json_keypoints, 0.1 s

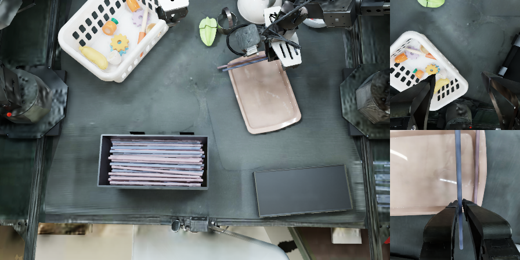R 104 -177 71, -5 14 -99, 96 26 -1, 4. L 116 65 280, 1 0 -100, -96 -27 -1, 62. Camera -250 -8 838, 21 3 -98, 1 -100 -3
{"right": {"points": [109.8, -193.6, 189.3, 92.3, -179.7, 70.8, 115.1, -173.5, 70.5]}, "left": {"points": [114.9, 64.3, 400.2, 76.4, 53.6, 279.9, 154.9, 75.4, 280.4]}}

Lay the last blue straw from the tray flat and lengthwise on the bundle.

{"right": {"points": [110.6, -191.7, 195.1, 95.9, -175.3, 76.7, 115.2, -170.1, 76.7]}, "left": {"points": [114.8, 64.1, 400.2, 76.5, 53.6, 279.9, 154.9, 75.4, 280.5]}}
